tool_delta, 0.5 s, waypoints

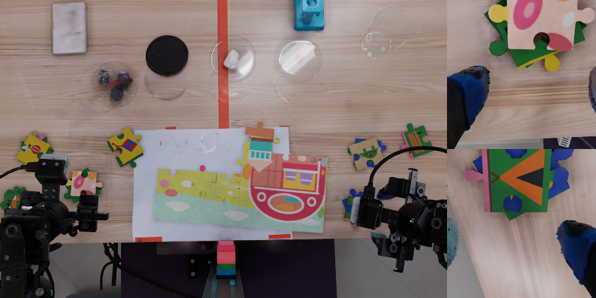R 276 808 -28, -19 98 5, 18 -1 98, 59. L -268 806 -1, 2 97 25, 100 -1 -5, 58. Camera 848, 0 99 11, 100 0 0

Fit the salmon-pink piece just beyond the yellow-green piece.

R500500500500500500499 L505502527499500503501
